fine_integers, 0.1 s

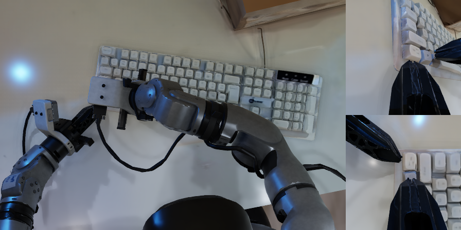R 306 105 37, 25 51 -82, 95 -31 9, 0. L 300 147 14, 61 -71 -35, -33 -63 71, 0. Camera 107 27 953, 16 -3 -99, -18 -98 0
30585,10454,3717,-22170,-16524,-7602,0,29982,14711,1429,20442,-63,9342,0

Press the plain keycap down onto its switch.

30564,10600,3861,-22112,-16539,-7644,0,29673,14589,749,20584,121,9123,0
